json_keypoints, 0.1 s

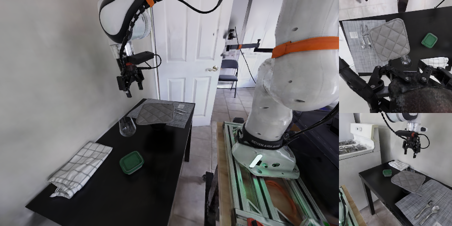R 546 -51 254, -8 -2 -100, 9 100 -2, 87. Camera 213 416 481, 28 -80 -54, -95 -30 -4
{"arm": {"points": [554.9, -48.5, 374.1, 541.0, -103.9, 255.7, 550.7, 2.8, 253.1]}}

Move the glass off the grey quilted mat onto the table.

{"arm": {"points": [580.9, -33.6, 347.0, 572.7, -87.8, 227.5, 579.1, 19.2, 226.7]}}
